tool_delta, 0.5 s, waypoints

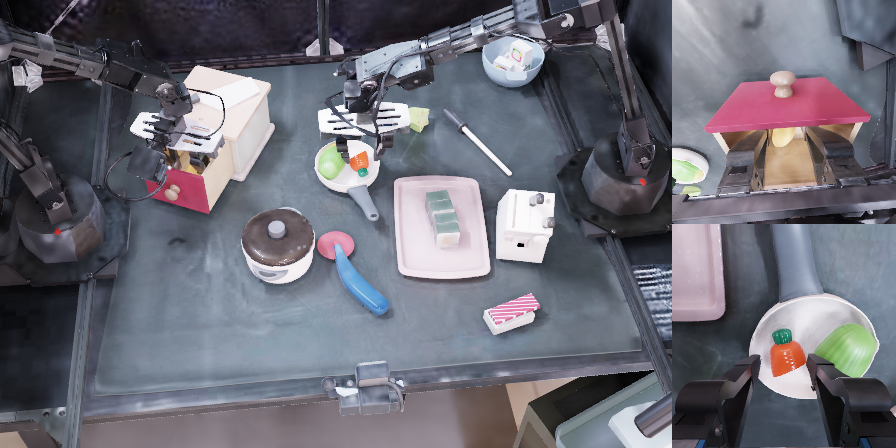R 40 1049 1042, -2 98 20, -100 0 -9, 39. L -256 1042 1006, 3 100 8, -93 0 36, 39. Camera 1093, 0 76 65, 100 1 0

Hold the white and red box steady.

R474566438479488469466 L479497432502497500499
